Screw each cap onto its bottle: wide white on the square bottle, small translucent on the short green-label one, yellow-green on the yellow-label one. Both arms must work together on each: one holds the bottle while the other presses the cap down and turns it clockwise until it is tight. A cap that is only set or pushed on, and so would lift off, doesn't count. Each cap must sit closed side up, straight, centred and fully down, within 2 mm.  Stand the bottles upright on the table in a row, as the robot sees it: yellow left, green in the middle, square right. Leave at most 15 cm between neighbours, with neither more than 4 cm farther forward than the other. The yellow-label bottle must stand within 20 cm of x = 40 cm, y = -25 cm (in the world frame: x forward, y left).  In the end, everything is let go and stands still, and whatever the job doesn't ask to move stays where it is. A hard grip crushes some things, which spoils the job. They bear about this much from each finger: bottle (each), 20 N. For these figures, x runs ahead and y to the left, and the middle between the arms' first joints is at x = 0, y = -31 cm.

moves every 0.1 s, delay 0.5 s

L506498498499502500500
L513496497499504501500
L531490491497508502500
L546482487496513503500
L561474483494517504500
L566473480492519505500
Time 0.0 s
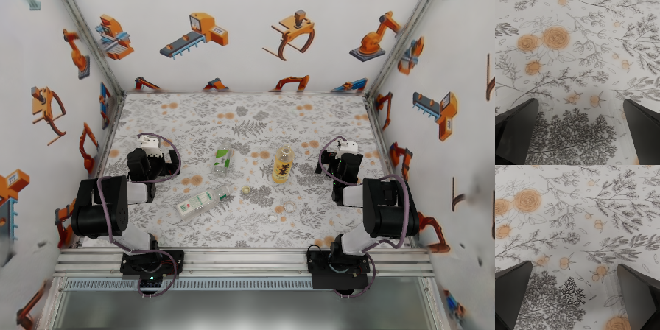C560 R584728385515543589599498485096 L422727386513542590599490490096

L570473479490520506460
L569474477489520507460
L568477474488519508479
L567477473488519509500
L564482468489519509500
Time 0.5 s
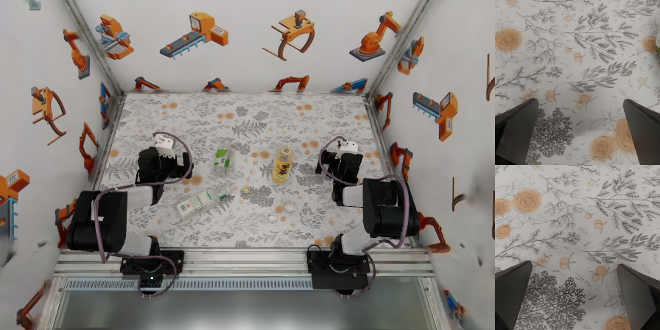C560 R584728385515543589599498485096 L439722381528546584596490474096

L563488464490519510500
L559500455490518512500
L557505450491519513500
L556504448493519513500
L556502450495518512500
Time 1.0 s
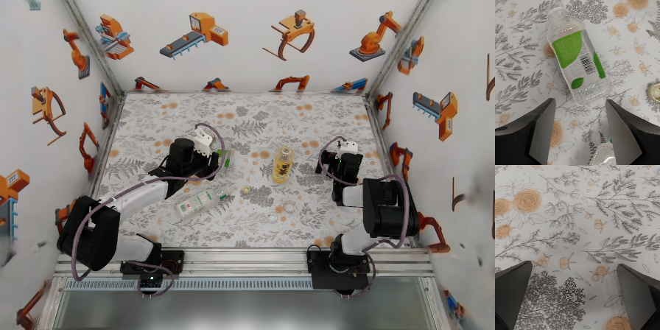C560 R584728385515543589599498485096 L471711371550556566583493444057

L557502451496518512500
L557501452496518511500
L550508458497516511500
L543514463497514510500
L527523474498509508500
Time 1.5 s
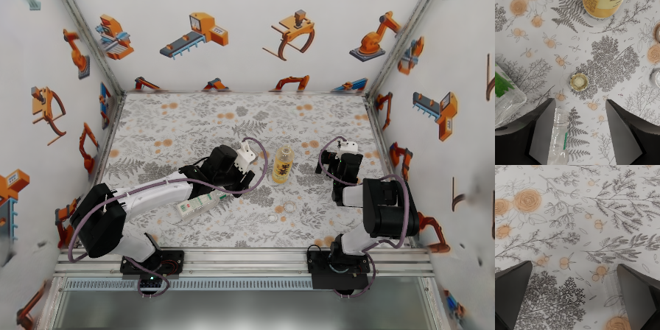C560 R584728385515543589599498485096 L496711353558568545564496423057

L516527484499506506500
L508522494500502503500
L506516500
L506509501
L505505500
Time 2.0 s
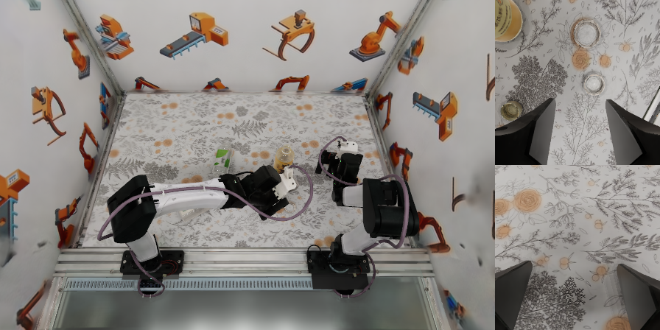C560 R584728385515543589599498485096 L521716332558578523539499408057

L504504500
L503503500
L503504500
L502504499
L501504499
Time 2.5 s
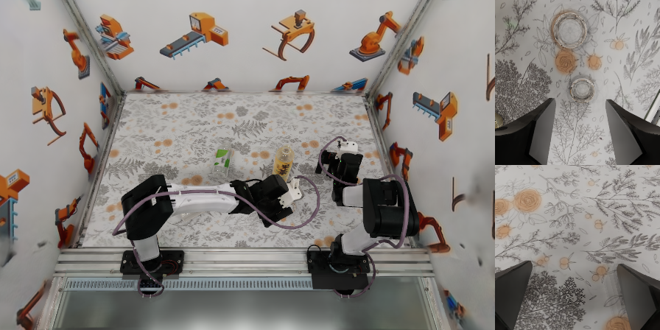C560 R584728385515543589599498485096 L523723329555581520536499407057

L501502499
hold
hold
hold
hold
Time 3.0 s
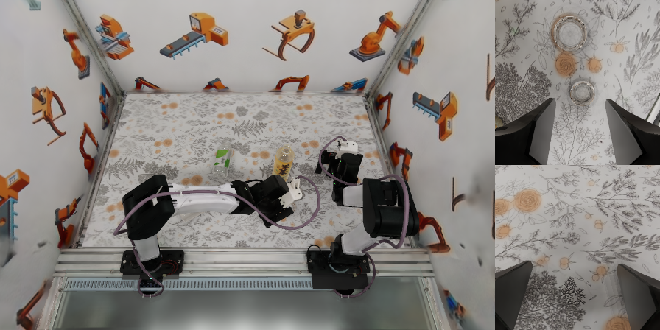C560 R584728385515543589599498485096 L523723329556580521536499407057

L500502500
L501504500
L501511500
L500518500
L500522499
L502522500
L504515501500501498495
L505508501501501498495
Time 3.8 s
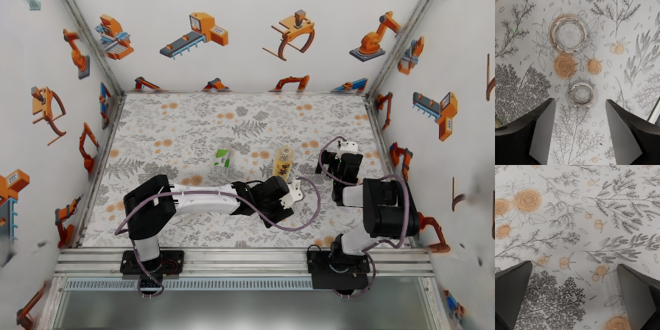C560 R584728385515543589599498485096 L524724329556580521536500407057

L504502501501501498491
L502501500500501499493
hold
hold
L500501499500501500495
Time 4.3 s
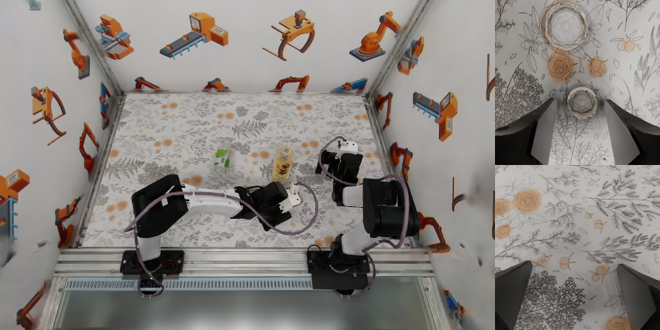C560 R584728385515543589599498485096 L523732329554581521536500407054

L500501499500501500495
L499501499500501500490
L499501499500501500490
L500501499500501500490
L499501500500501500490
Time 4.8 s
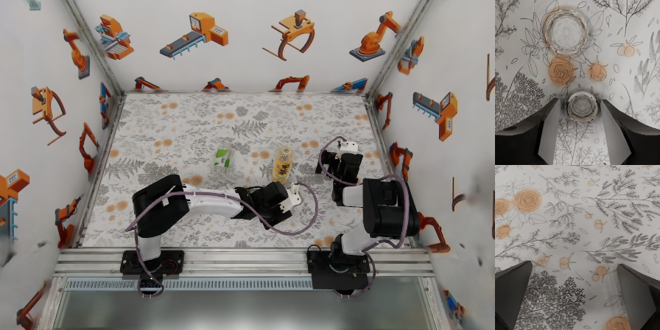C560 R584728385515543589599498485096 L524733329556580522536500407045

L499501500500500501490
L498501500500500501495
L498501500500500501495
R496496497501498501500 L498496500499500501495
R492491493502495501500 L498491500499500501505
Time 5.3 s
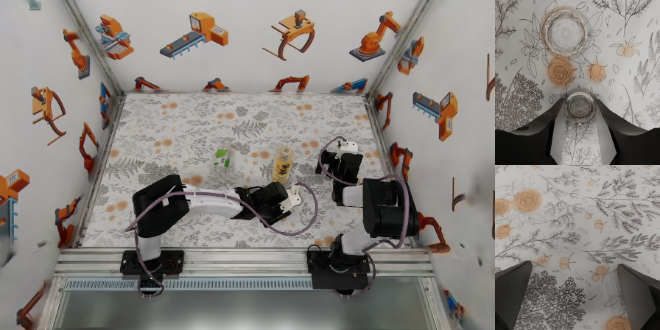C560 R584728385515543589599498485096 L524733329556580522536500407032

R480480482504488502500 L498477501497499498500
R470467475508481503500 L497463502494498496500
R457454467511474504500 L495447504486494489500
R449453460511468505500 L497431508479491480500
R442455454510464505495 L498422512471487471500
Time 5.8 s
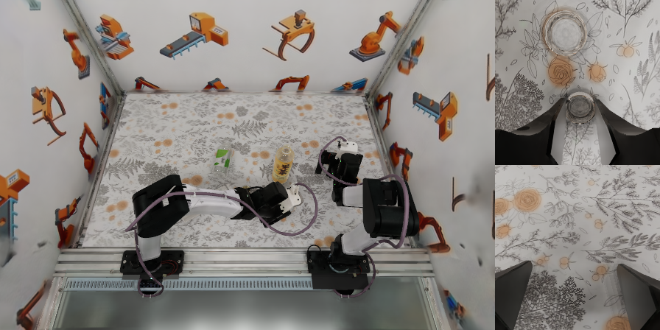C560 R584728384514543589599498485096 L524733329556580522536500407031

R439461449507462504495 L498423510465486466500
R438468446505461504490 L497428504461487464500
R438472443503461503490 L496433500459488463500
R439470443503461503490 L497432499459489461500
R439463443505461504490 L499425501460489459500
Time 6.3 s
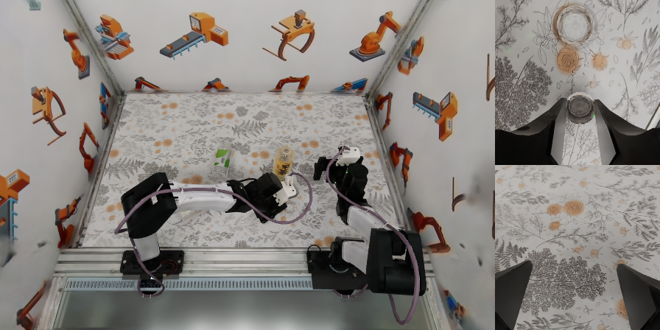C560 R573711374491528596600504509095 L521724332560578516541487409031

R441453445508462504490 L499419503461488457500
R443450446509464504490 L498414505462488456500
R446454455509469504490 L497415506465489458500
R450458466508475505490 L495415508468490459500
R459469484505485504491 L495423506476493465500
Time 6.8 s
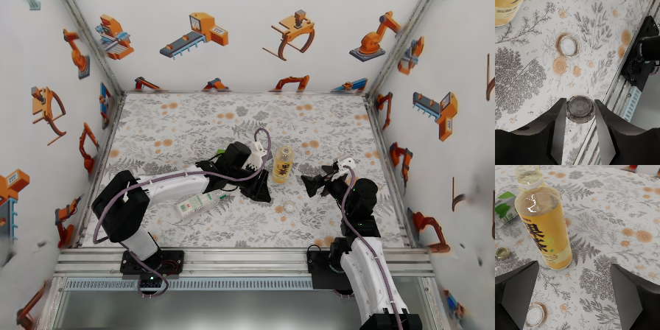C560 R551694355448512585585504552079 L516706339583555505546436439031

R467473502505494504494 L493431504483496471500
R479475513506501504500 L494443501491499478500
R488473515507505505500 L494455499496500484500
R496469512508505506500 L495465497500501489500
R500468509509505507500 L495471497501502492500
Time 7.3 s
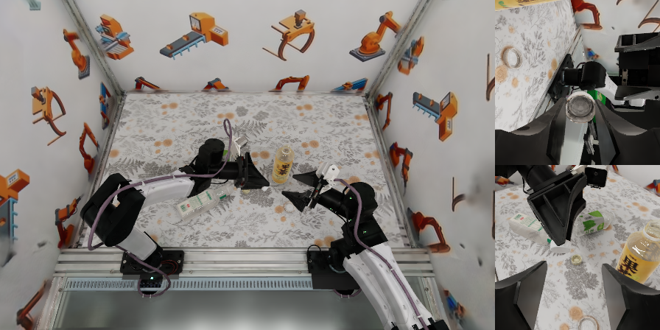C560 R529681338416503555555500584062 L514692343597524508525405483031

R500470506508503506500 L495474497502502493500
R500473505507503505500 L495476496503502494500
R500476503506502505500 L495479497503501495500
R500476503506502505500 L497485498503501497500
R500480503505501504500 L499494500
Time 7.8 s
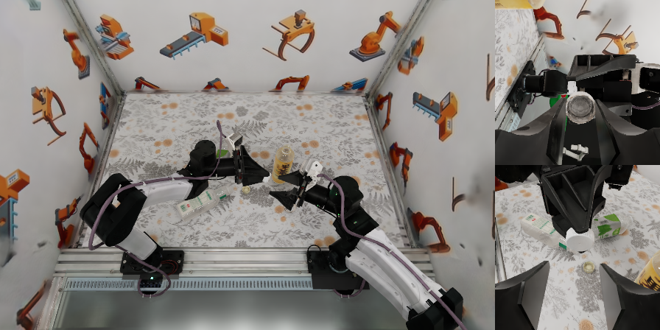C560 R519681338412506548548502588056 L514681345599505512505400501031

R500486501503501503500
R500493500
L501500502
L501500502
L501500502
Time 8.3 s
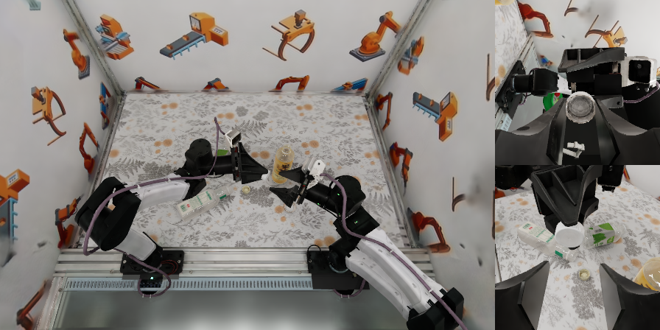C560 R519677339413502549549500587056 L512675344599500510500400499031

L501500502
L501500502
hold
hold
hold
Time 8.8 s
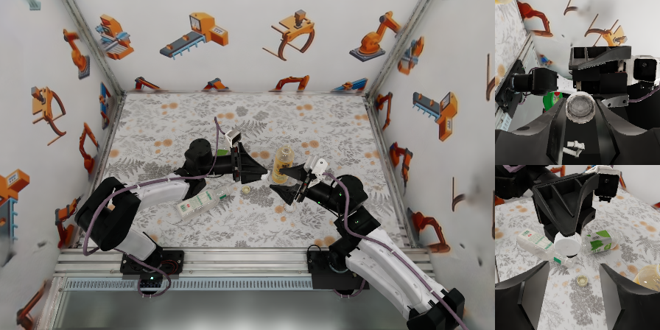C560 R519674340414498550550499586056 L512674344600499510499400499031

L500502501
L500503501
L500503501
L501503500
L501503500
L501502500
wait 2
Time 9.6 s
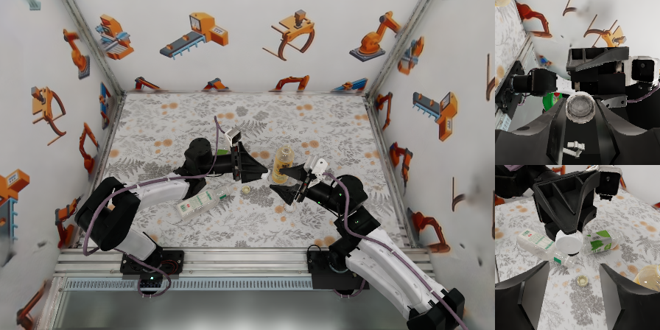C560 R519674340414498550550499586056 L512674345599499510499400499032

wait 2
R498501500
R496501500
R491499502
R488498505
R485497509
R485492512502502501500
R488488512504503502495
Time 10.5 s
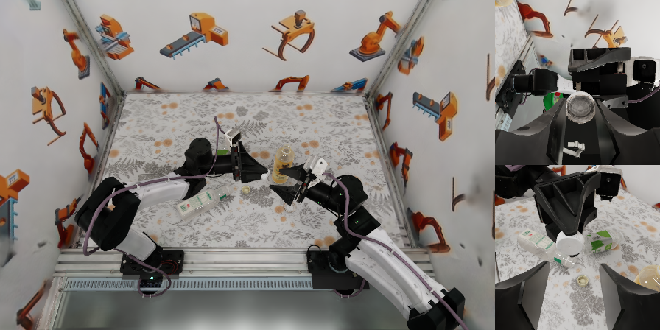C560 R519674339413498550550499587056 L512674345599500510500400499032

R492486510505503503495
R496485508505502503492
R498486506505502503494
R499487505504501503500
R499489505504501502500
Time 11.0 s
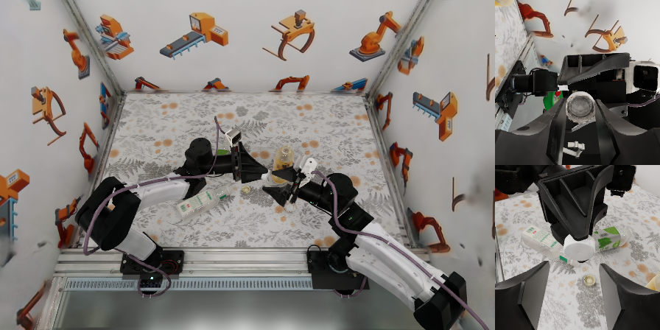C560 R514677339412503548548501588056 L512674345599500510500400499032

R499490504504501502495
R499490504503501502495
R499491504503501502490
R500494503502500501490
R500497502502500500490
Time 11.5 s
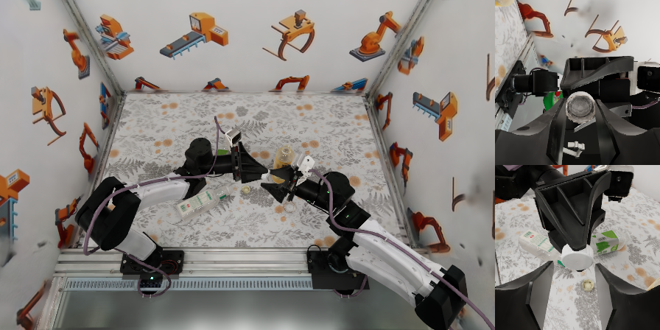C560 R512676341413502550550500587047 L512674345599500510500400499032

R500499500501500500490
R499500499501499500490
R500500499501499500491
R500500499501499500495
R499500499501499500495
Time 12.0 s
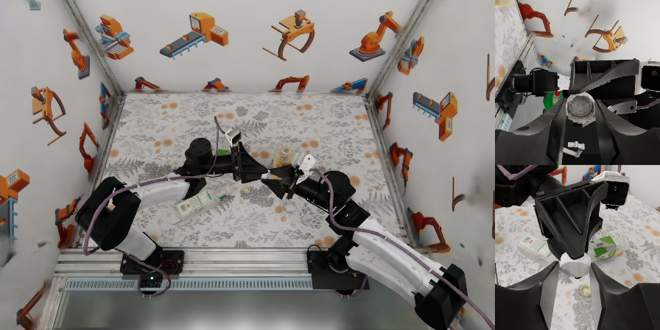C560 R512673342413499550550499587034 L512674345599500510500400499032

R500500499500499500495
R500500499501500500505
L500500500500500500524
L500500500500500500524
L500500500500500500515
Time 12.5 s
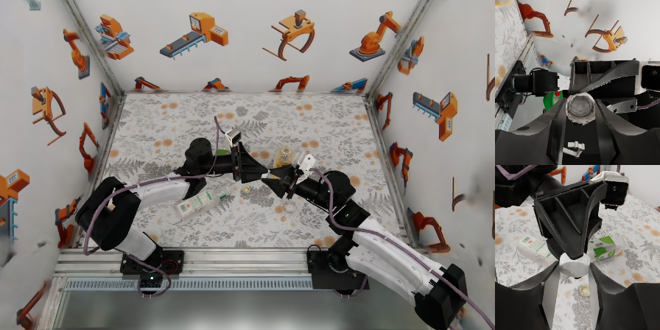C560 R512673342414499550550499586031 L512674345599500510500400499032

R500504500
R500505500
R500505500
R505503498 L495500503
R510502497498501499500 L490500506
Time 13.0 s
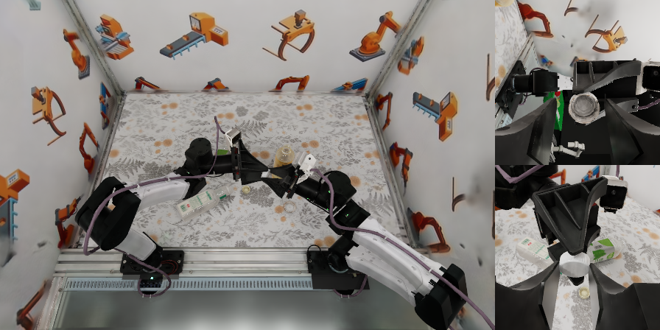C560 R512672342414497550550498586031 L512674345599500510500400499054

R525497498498507499500 L486503518499498502500
R540490499497512499500 L483506527499496505500
R556480503497521499500 L489514539498493512500
R564473507495527498500 L496523547497491518500
R569470511494532498500 L501537550496489526500
R573473515492536497500 L501551551495487533500
R575479517489537497500 L493562544494487540531
R576479515490538498500 L485567536494489544531
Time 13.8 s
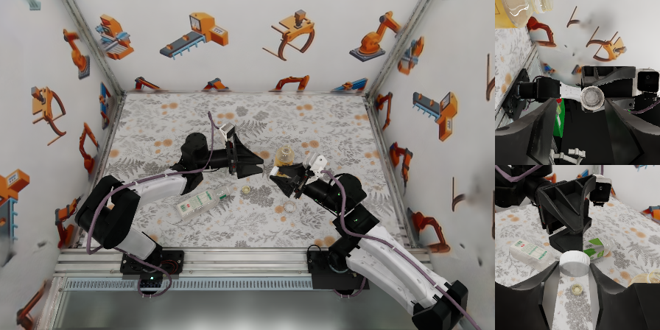C560 R518669342417495555556497583031 L509674351599501515501400499055

R575476514491537500500 L472568523494493548516
R571478515490535501500 L463567512493497550500
R571477517490535502500 L451562498491503553500
R568474516491533503500 L442557487489507554500
R569472514493533503500 L432547474487513555500
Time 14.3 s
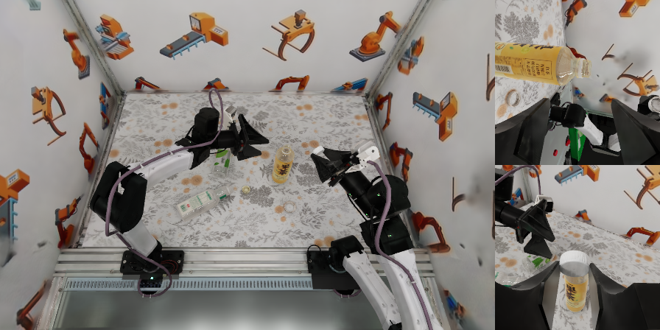C560 R549647347452490587587496548031 L511682373590530530532405500077

R572470513495535504500 L424539464484517556500
R564476510496532504500 L420529458482521553500
R555481507496528504500 L419521454480523551500
R539491502496521503500 L429521457480521542500
R527497498497515503500 L440521464481518534500
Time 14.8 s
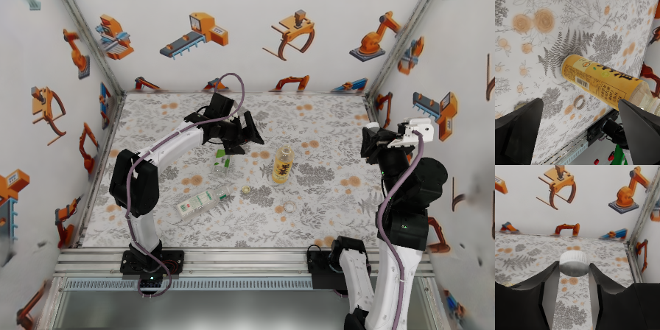C560 R576632353495492600600497505031 L504697382563570532574432503085

R516503495497510502500 L458521473484512523500
R510504494497507502500 L471519482488507515500
R507504495497505502500 L481511487492504509500
R506504496498504502500 L485506489494502507500
R505505497498503502500 L486505488494501506500
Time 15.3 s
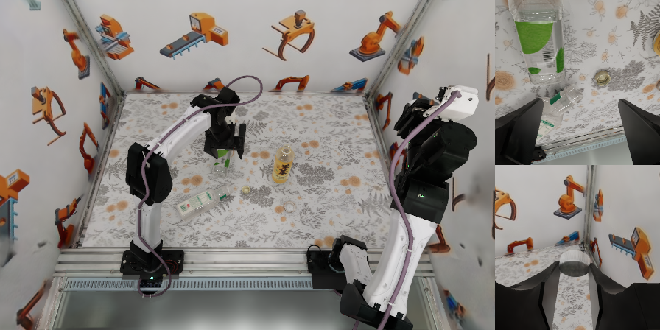C560 R599619359532494595595499468031 L482705375517598513598485487085

R505505498497503502500 L487505488494500506500
R504505498498502502500 L487505487494500505500
R502503499 L488505487493500505500
R501502499 L489505488494500505500
L491505490495500504500
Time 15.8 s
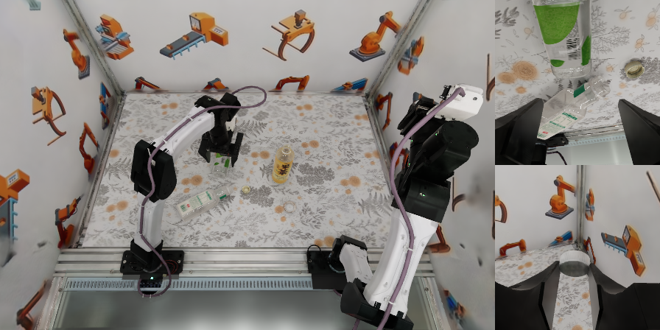C560 R601618358536495593593499463032 L476710373506600506598496479085

L494505493496500503500
L496504495497500502500
L498503498
L500502499
hold
